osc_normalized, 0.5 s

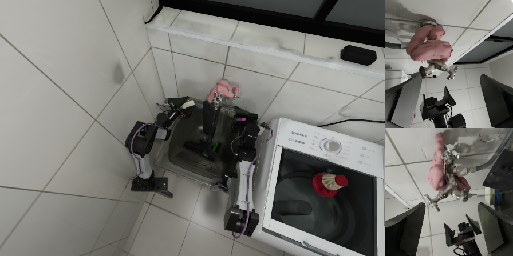R 313 -242 269, 98 -9 -20, -19 3 -98, 80. L 415 -4 231, 72 -64 26, 0 38 93, 87. Camera -128 -37 970, 46 2 -89, 1 -100 -2

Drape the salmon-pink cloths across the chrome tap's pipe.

[0.000, 0.000, 0.000, 0.000, 0.000, 0.000, -0.85, -0.004, 0.001, -0.008, 0.001, 0.011, -0.004, -1.00]
